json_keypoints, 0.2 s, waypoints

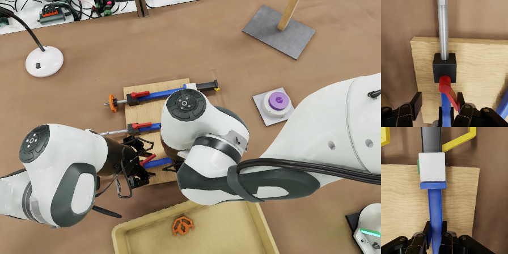R 341 7 46, 0 11 -99, -100 1 0, 18. L 332 83 69, -1 -41 -91, 100 -2 0, 56. Camera 156 3 778, 35 -8 -93, -24 -97 0
{"right": {"points": [340.6, -6.4, 165.7, 359.9, 7.0, 46.4, 321.4, 7.2, 46.5]}, "left": {"points": [333.1, 132.9, 178.7, 370.5, 82.5, 69.6, 294.3, 84.0, 69.4]}}

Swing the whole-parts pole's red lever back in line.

{"right": {"points": [340.5, -6.7, 165.7, 350.5, 6.8, 46.5, 330.3, 6.9, 46.5]}, "left": {"points": [316.1, 122.8, 178.5, 353.7, 71.9, 69.6, 277.4, 73.2, 69.4]}}
